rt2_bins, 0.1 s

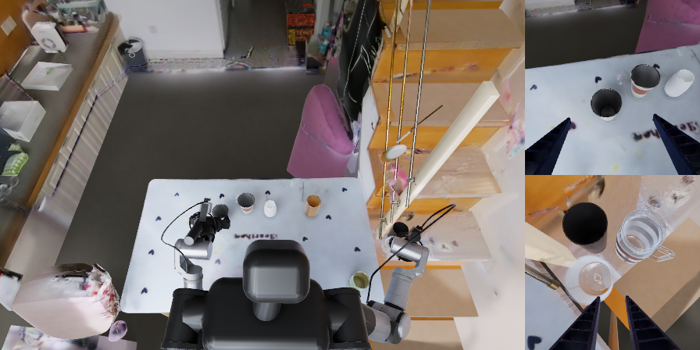R 333 -610 94, 38 -32 -87, -65 -76 0, 32. L 442 224 244, 80 -12 -58, -14 -99 0, 103. Camera -125 -9 1427, 54 2 -84, 0 -100 -2

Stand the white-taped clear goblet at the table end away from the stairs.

0 131 126 123 128 128 128 175 128 128 128 128 128 128 0
